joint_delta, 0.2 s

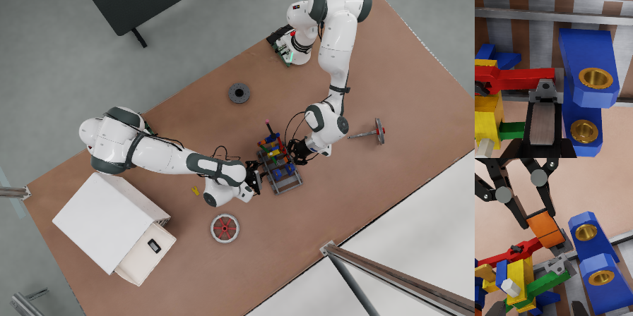R joints 4 16 34 -125 77 148 -93, 455 -65 196, -1 79 -61, 87 -29 -39, 49. L joints -30 20 -9 -114 -39 142 -90, 482 69 178, -6 -49 -87, 99 -12 0, 30. Camera 547 -258 1466, -16 9 -98, 56 83 -1

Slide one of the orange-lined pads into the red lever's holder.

R501500499500500500500501 L502500501499498502501471
